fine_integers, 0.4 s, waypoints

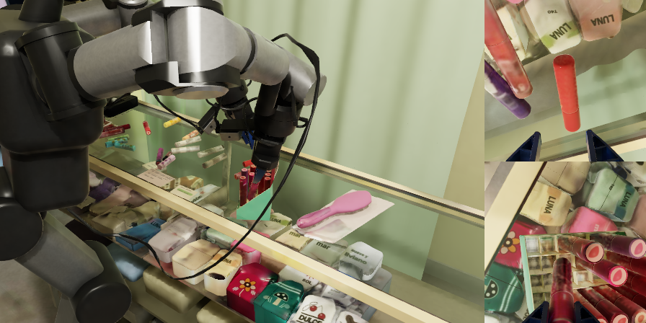R 358 -269 114, -2 37 -93, 64 72 27, 16. L 482 -49 77, 32 -5 -95, 11 99 -1, 29. Camera -156 -1016 648, 47 74 -48, 84 -54 -1
35829,-26937,11379,-10024,-27743,-5168,1621,48168,-4922,7681,1455,28062,-420,2910

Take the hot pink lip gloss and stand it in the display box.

35758,-27011,10591,-10015,-27725,-5121,0,48495,-4663,7141,720,28282,-135,2950
